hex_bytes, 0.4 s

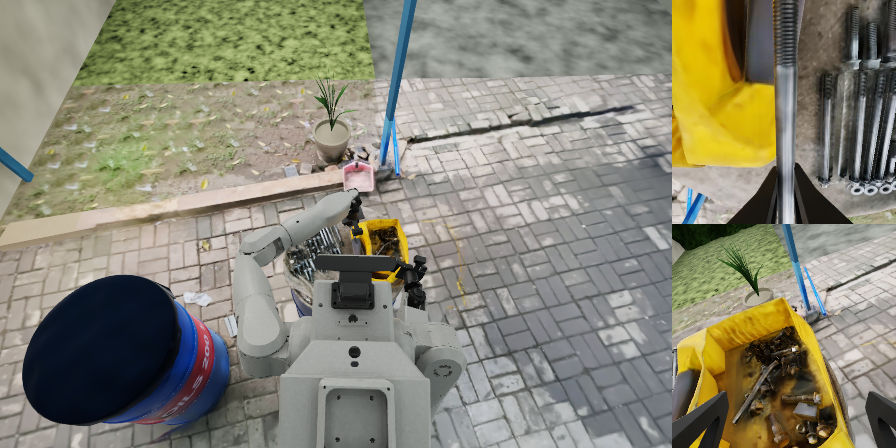R 305 1306 586, 3 36 93, 95 28 -14, 89. L 75 1343 778, 0 100 0, -96 0 -27, 10. Camera 1460, 0 86 50, 100 -1 0

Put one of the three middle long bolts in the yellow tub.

8008008008008008000359C75AE7E77F780F952FFF
